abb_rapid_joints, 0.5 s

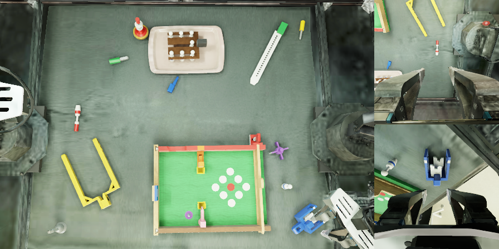R joints 75 -22 56 -25 44 -124, -225 -342 89, -18 35 -92, -82 -57 -6, 36. L joints -2 -31 8 0 112 88, 1 294 339, 0 0 -100, 0 100 0, 37. Camera -116 -4 858, 18 -2 -98, 0 -100 2
T_ROB_R: MoveAbsJ [75.5,-22.2,55.7,-24.6,43.7,-123.6], vmax, fine, tool0;
T_ROB_R: g_MoveTo 35.6;
T_ROB_L: MoveAbsJ [-2.1,-31.2,8.3,0.1,112.0,87.7], vmax, fine, tool0;
T_ROB_L: g_MoveTo 36.5;

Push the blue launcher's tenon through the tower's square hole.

T_ROB_R: MoveAbsJ [75.2,-20.3,56.5,-25.5,41.4,-122.6], vmax, fine, tool0;
T_ROB_R: g_MoveTo 36.5;
T_ROB_L: g_MoveTo 36.6;
